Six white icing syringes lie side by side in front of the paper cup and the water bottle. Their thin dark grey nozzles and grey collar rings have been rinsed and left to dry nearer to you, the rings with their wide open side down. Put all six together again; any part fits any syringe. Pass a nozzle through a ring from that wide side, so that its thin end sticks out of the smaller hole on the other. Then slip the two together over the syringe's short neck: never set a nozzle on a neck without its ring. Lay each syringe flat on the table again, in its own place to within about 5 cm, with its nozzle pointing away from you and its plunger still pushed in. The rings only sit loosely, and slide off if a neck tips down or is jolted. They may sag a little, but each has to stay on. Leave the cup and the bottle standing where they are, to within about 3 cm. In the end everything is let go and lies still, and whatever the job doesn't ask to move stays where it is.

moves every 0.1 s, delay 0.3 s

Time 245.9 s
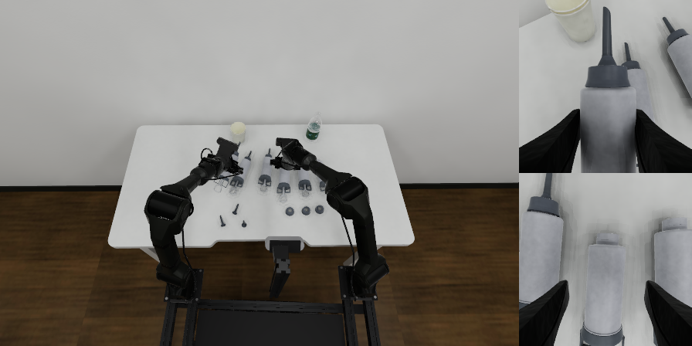C560 R532751404501596527600500496062 L476742404519580557592506461043

R500497508504502499500 L489511501493496500490
R501495507503501500500 L490510501494496499490
R501494507503501500500 L490510502494496499490
R502494506 L490510502493496499490
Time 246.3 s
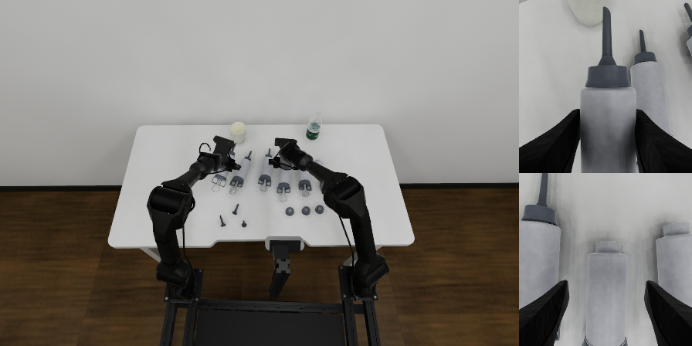C560 R532753405503596529600499493062 L472745405516584551594504466043

R502494506 L490510501493497500490
R501495505 L492508500494498500490
R501496504 L494506499496498500490
R501497503 L496505498
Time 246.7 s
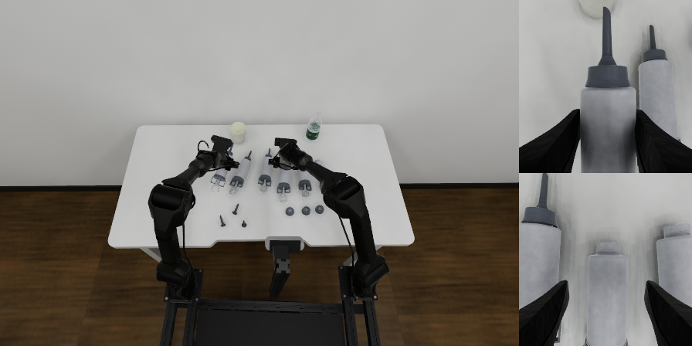C560 R532753406504595530600499493062 L470747407515587548595501470043

R501498501 L496504498
L497504498
L497504498
L497504498
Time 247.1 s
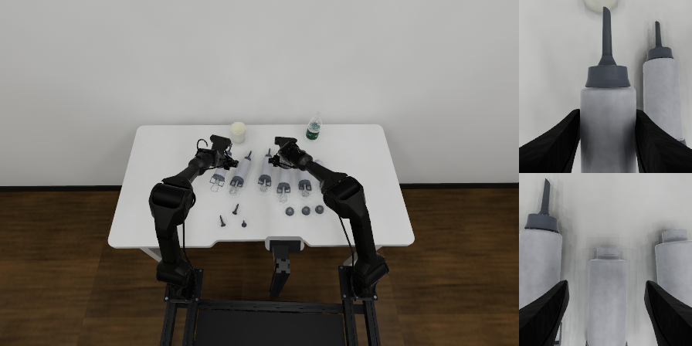C560 R532752407504595531600499492062 L469748407514588546595500470043

L498502499
hold
hold
hold
hold
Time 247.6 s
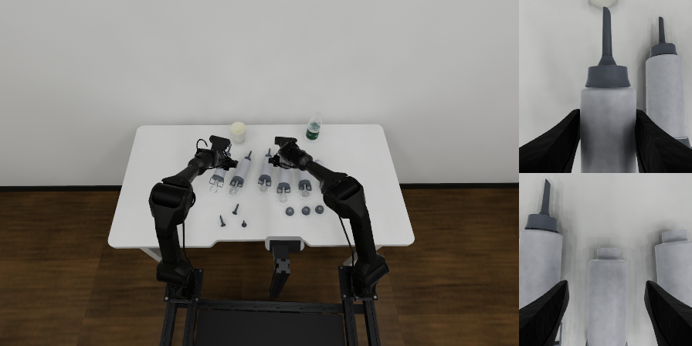C560 R532752407504595531600499492062 L468748406514588545596500471043

L500511500497501501490
L500523500493501503490
L500534500489500504490
L499539499487500504490
L499532499490501504490
L499524499493501503490
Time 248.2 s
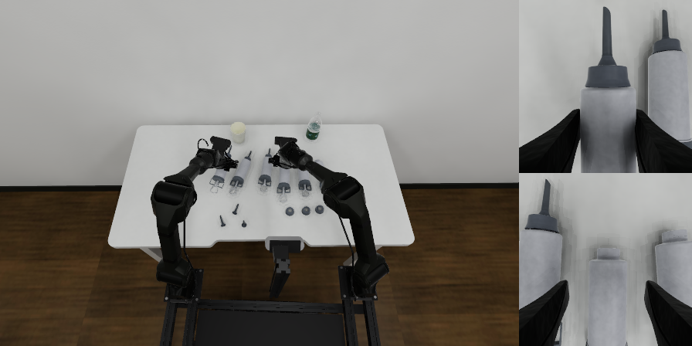C560 R532752407504595531600499492062 L468754407513591539596499472043

L499516499495501503490
L499512500497501503490
L498507500498501502490
L498504500
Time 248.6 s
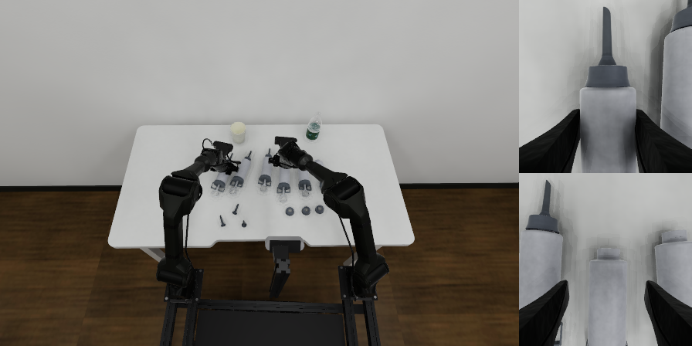C560 R532752407504595532600499492062 L468764406510595530596498472043

L499503499
L499503498
L499503497
L499503497
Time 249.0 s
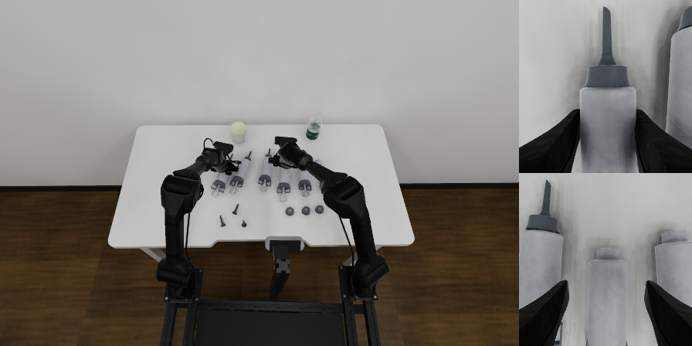C560 R532752407504595532600499492062 L468765407509595529596499472043

L499503498
L499503498
L499503498499501501520
L499502498499500501520
L499486498500500500514
L500468500
L512456493502501499486
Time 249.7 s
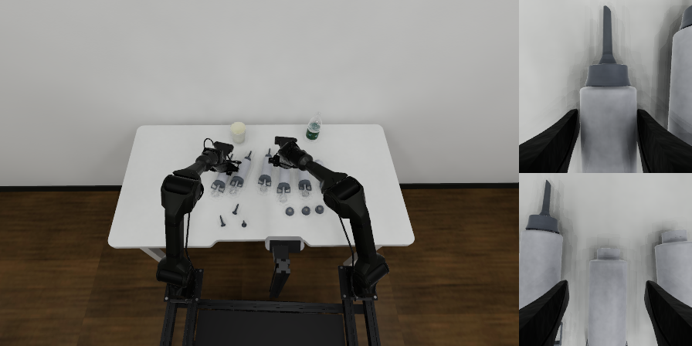C560 R532752407504595532600499492062 L468766406509596528596500471060

L525448488503503499486
L536460483504504499492
L541476478503505500500
L540488476502505500500
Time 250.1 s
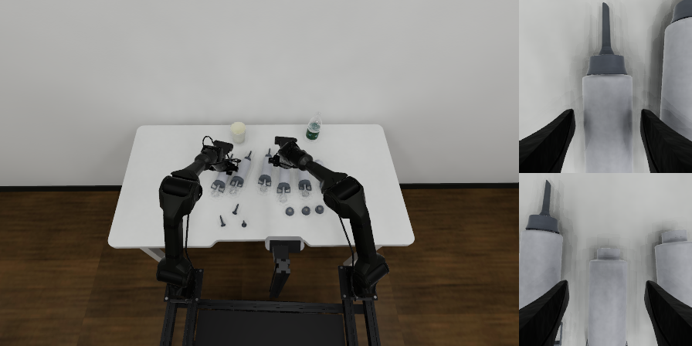C560 R532752407504595532600499492062 L469757404508596527595500470049

L527494481501503500500
L527493482501503499500
L531492481502504499500
L537492478503505498500
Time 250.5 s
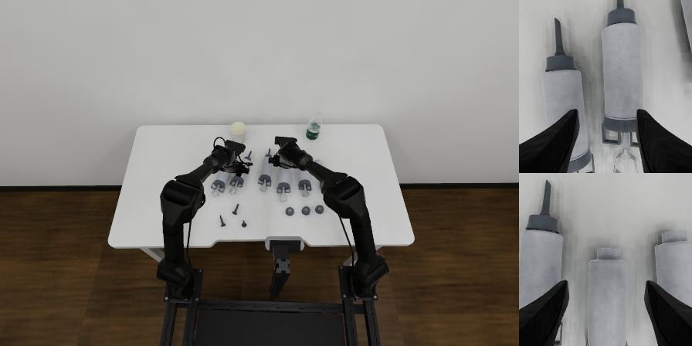C560 R532752407504595532600499492062 L482753396509596527593501464048

L529492483503504498500
L530493484503504498500
L533492484504504498500
L539492480504505497500
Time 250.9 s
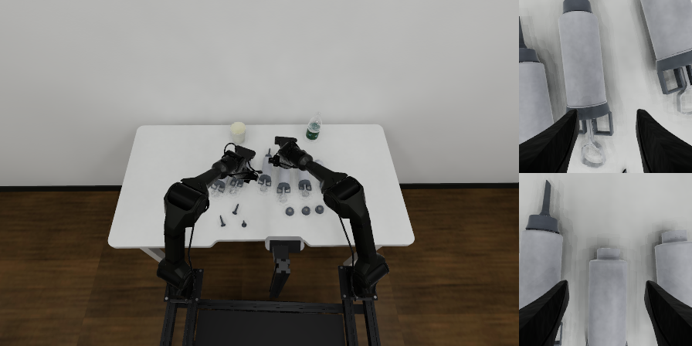C560 R532752407504595532600499492062 L491753389509596525591502459048

L531492485504504497500
L531493485504504497500
L533493483504505497500
L539494479504506496500
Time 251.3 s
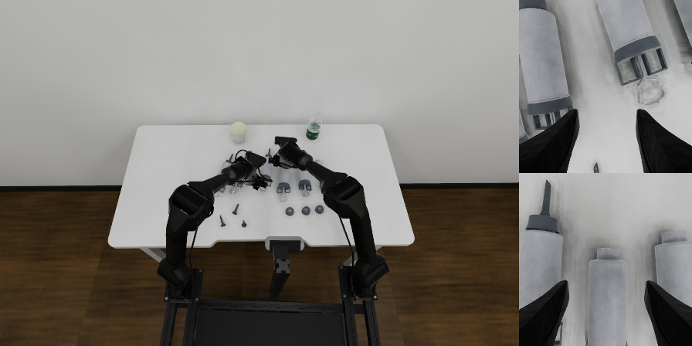C560 R532752407504595532600499492062 L500753383510596526589503454048

L531494484503504496500
L531496484503504496500
L533497482503504496500
L539499478503505496500
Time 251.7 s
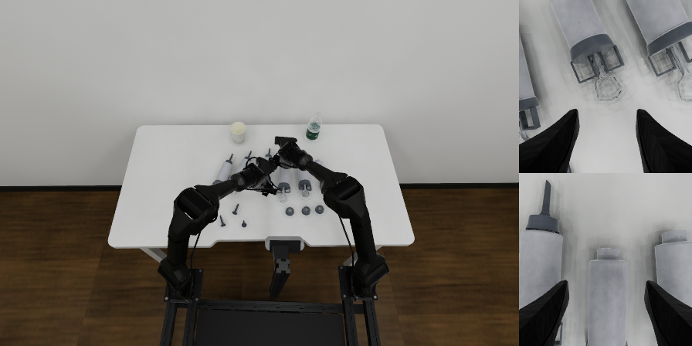C560 R532752407504595532600499492062 L510752377513595527586503449048

L532499484503504496500
L533499485503504496500
L533498486503504495500
L535498485503504495500
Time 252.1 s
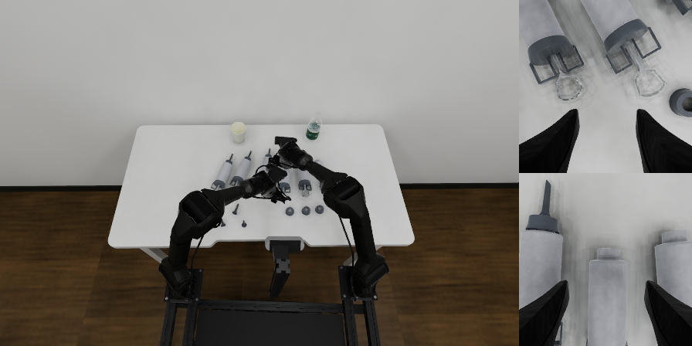C560 R532752407504595532600499492062 L519753370515595527583503444048

L532497486503504495500
L526497491503502496500
L522496493502502496500
L519496495502501495500
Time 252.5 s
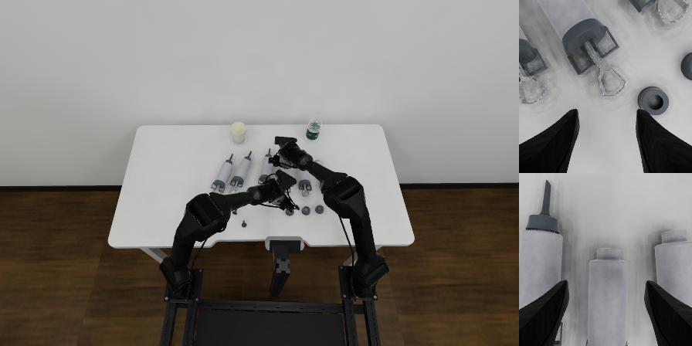C560 R532752407504595532600499492062 L527754365517595528581503441048

L518496495502501496500
L517496495502501496500
L516496496502501496500
L515496496502501496500
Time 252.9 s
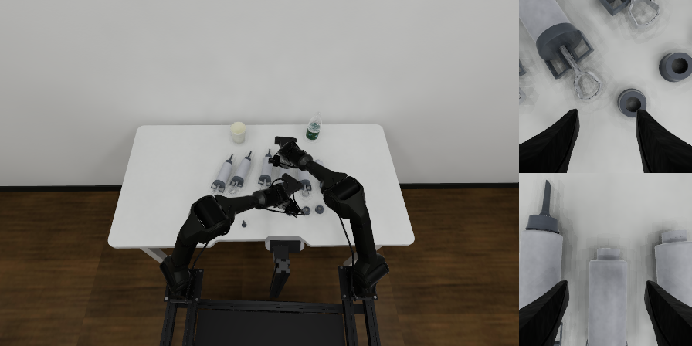C560 R532752407504595532600499492062 L531755362518594529580503440048

L515496496501501496500
L515495497501501496500
L513495499501501496500
L510495499501501496500
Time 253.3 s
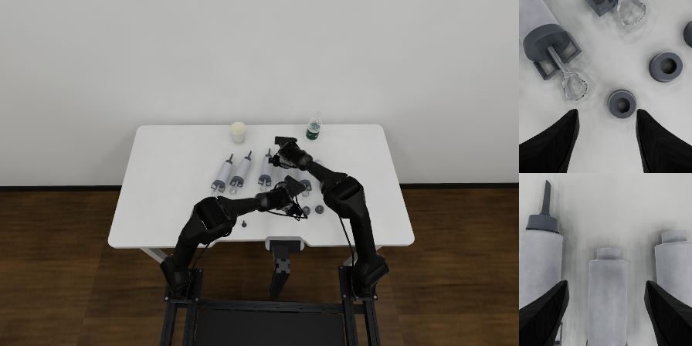C560 R532752407504595532600499492062 L533755361519594529579503439048

L508495500501500496500
L508495500501500496500
L508496500501500496500
L507496500501500496500
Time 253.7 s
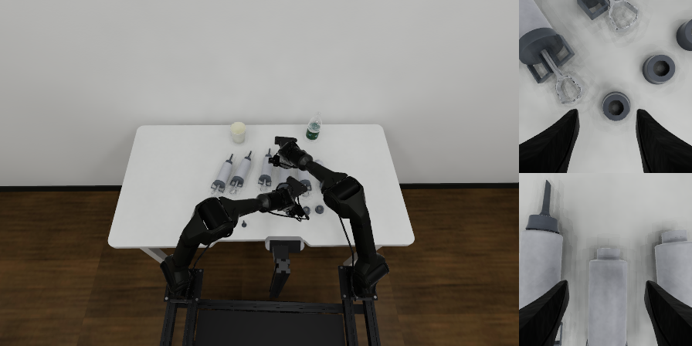C560 R532752407504595532600499492062 L535755360520594529579503438048

L506496499501500497500
L504497499
L502498499
L500498500
hold
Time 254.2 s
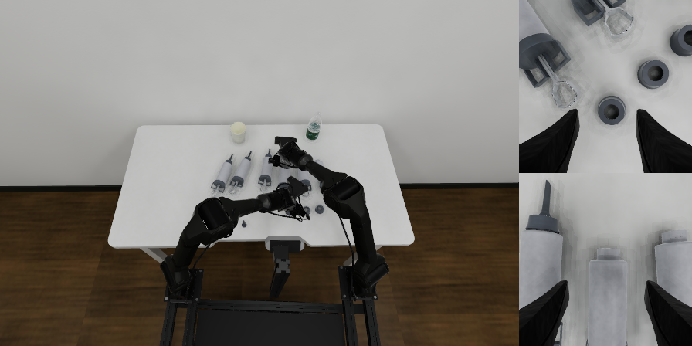C560 R532752407504595532600499492062 L536755360522593530579501438048

hold
L499510500
L499521499
L499528498
L498533498
L497529498
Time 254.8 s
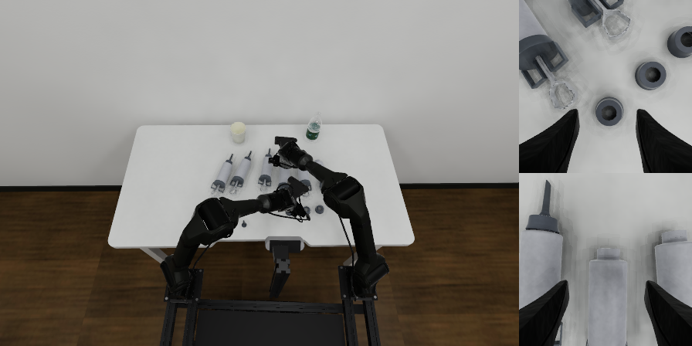C560 R532752407504595532600499492062 L537755360524592531579500438048

L498523498
L498514499
L498510499
L497507499
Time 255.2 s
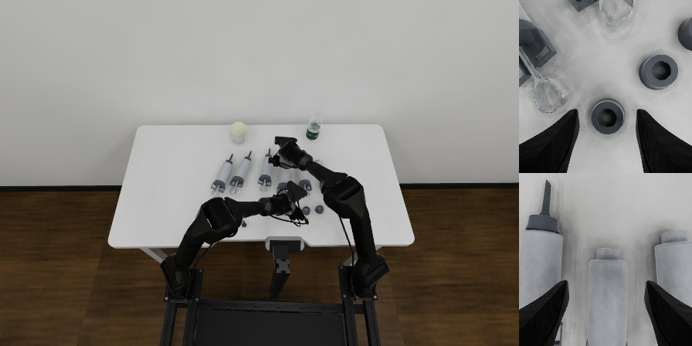C560 R532752407504595532600499492062 L537764360523592531579501438048

L497507499
L497507499
L497507499
L497507499499501502493
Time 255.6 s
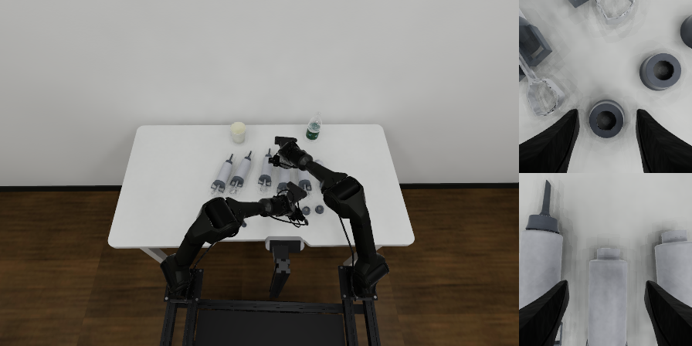C560 R532752407504595532600499492062 L537764360524592531579500438048

L498504499499501501493
L499502500500501501475
L499501500500500500478
L499500500500500500489
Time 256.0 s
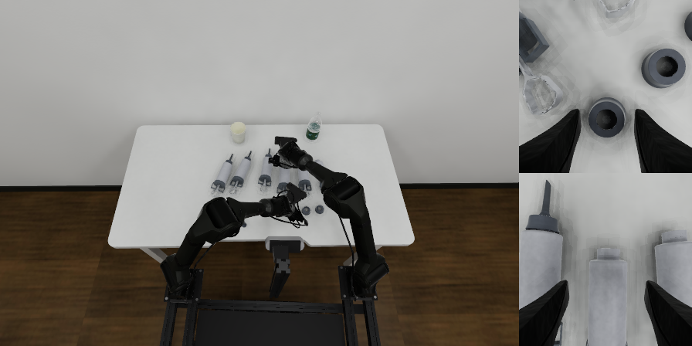C560 R532752407504595532600499492062 L536766360523593530578501438043

L500500500500500500490
L499500500500500500490
L499500500500500500491
L499487500
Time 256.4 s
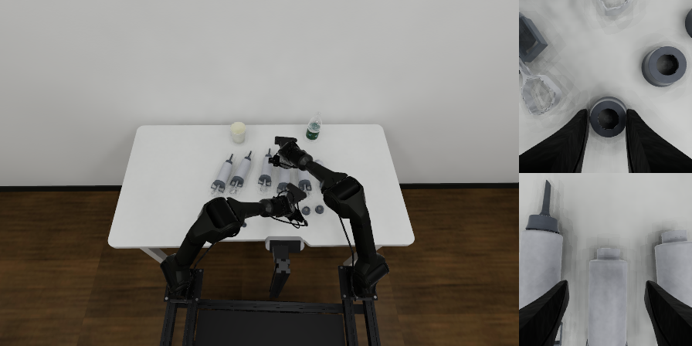C560 R532752407504595532600499492062 L536766360523593530578501438031

L499473500
L491460498499501501490
L484450495
L474462492498502500490
L464479487497503500490
L459495485496503501490
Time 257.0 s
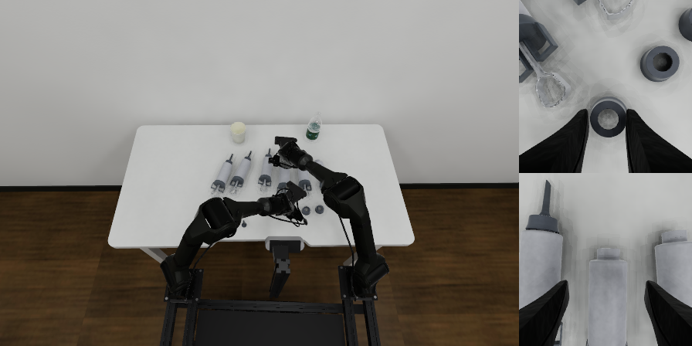C560 R532752407504595532600499492062 L535757359523593529577502436031

L459499485497503500490
L462497487499503498490
L465495488500502497490
L466495488500502497490
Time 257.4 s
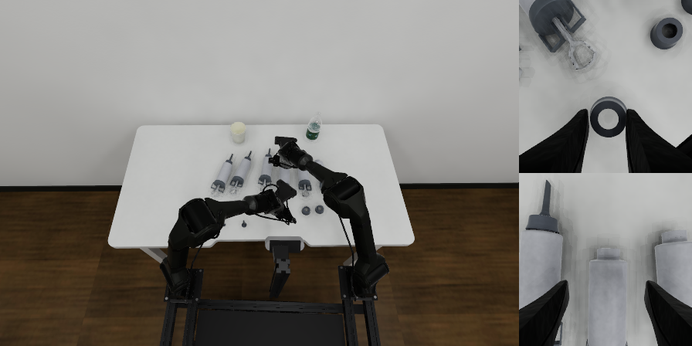C560 R532752407504595532600499492062 L521754354521595525575500434031

L465495488501501497490
L465495488501501497490
L466496489502500497490
L470496491502499497490
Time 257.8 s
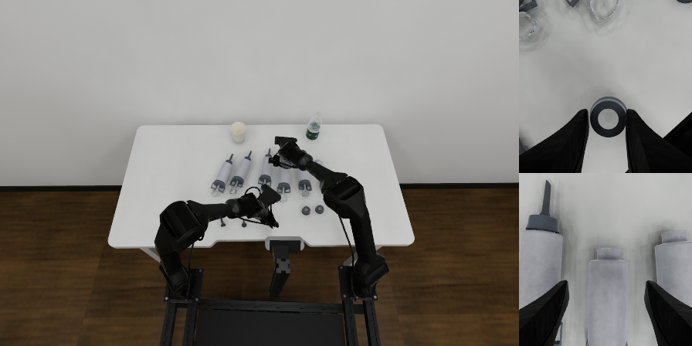C560 R532752407504595532600499492062 L508754349523595523573499432031

L475496492502499496490
L480496494502499496490
L486496496502499497490
L489496497502499497490
